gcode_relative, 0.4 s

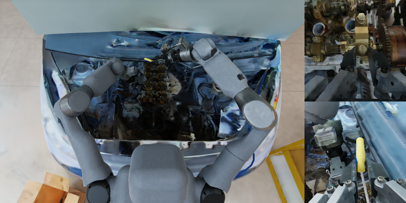R 627 21 1186, 27 76 -60, 96 -24 13, 17. L 609 66 920, 6 -53 -84, -99 5 -10, 16. Camera -32 22 1986, 46 0 -89, 1 -100 1

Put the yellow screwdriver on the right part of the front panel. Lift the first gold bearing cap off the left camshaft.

T1 G91 G1 X-73.9 Y-73.4 Z-27.3 A-0.2 B0.8 C1.4 S0.0
T2 G91 G1 X-41.8 Y-6.0 Z29.5 A0.0 B1.3 C1.8 S0.0
